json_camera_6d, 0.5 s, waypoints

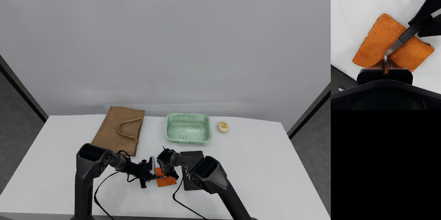R 17 356 981, 6 65 76, -71 -50 49, 4. L -66 364 961, 62 48 62, -6 -76 65, 13. Camera 989, -2 -67 -74
{"right": {"position": [0.017, 0.356, 0.981], "rotation": [-0.698, 0.571, -0.433, -0.714, -0.503, 0.487], "gripper": 0.004}, "left": {"position": [-0.066, 0.364, 0.961], "rotation": [-0.780, 0.440, 0.445, -0.059, -0.760, 0.648], "gripper": 0.013}}

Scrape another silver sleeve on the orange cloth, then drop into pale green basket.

{"right": {"position": [0.061, 0.245, 0.998], "rotation": [-0.587, 0.668, -0.457, -0.809, -0.471, 0.350], "gripper": 0.000}, "left": {"position": [-0.072, 0.359, 0.951], "rotation": [-0.774, 0.441, 0.454, -0.062, -0.766, 0.640], "gripper": 0.000}}
